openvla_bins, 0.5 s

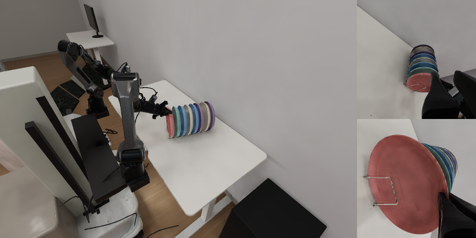R -53 -39 1000, 78 16 61, 57 -59 -57, 4. L -258 -246 1115, 96 23 13, 20 -32 -93, 32. Camera 805, 0 -77 -64

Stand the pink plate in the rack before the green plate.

128 128 128 128 128 128 0 128 128 128 128 128 128 83
